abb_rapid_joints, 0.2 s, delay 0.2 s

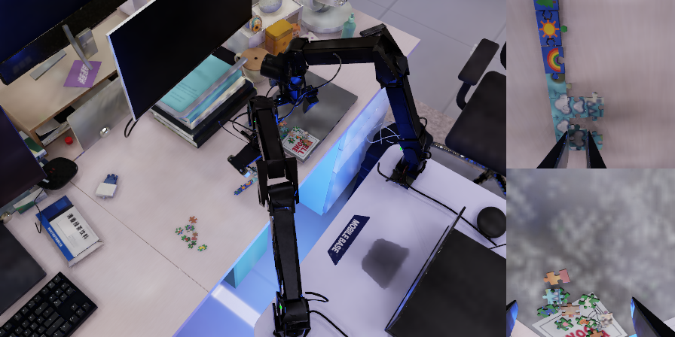R joints 13 116 92 -65 0 46, 372 -209 63, -2 -1 -100, -54 -84 2, 87. L joints -44 141 126 -74 -3 -123, 346 -30 26, 1 3 -100, 98 -20 0, 14. Camera -120 610 1219, 33 -43 -84, -79 -61 0
T_ROB_R: MoveAbsJ [12.9,115.8,91.9,-65.4,-0.1,46.4], vmax, fine, tool0;
T_ROB_R: g_MoveTo 87.4;
T_ROB_L: MoveAbsJ [-44.2,141.1,126.3,-73.5,-3.4,-123.2], vmax, fine, tool0;
T_ROB_L: g_MoveTo 13.6;

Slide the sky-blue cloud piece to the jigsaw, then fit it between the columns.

T_ROB_L: MoveAbsJ [-43.8,140.4,123.6,-71.2,-2.3,-123.3], vmax, fine, tool0;
T_ROB_L: g_MoveTo 10.2;
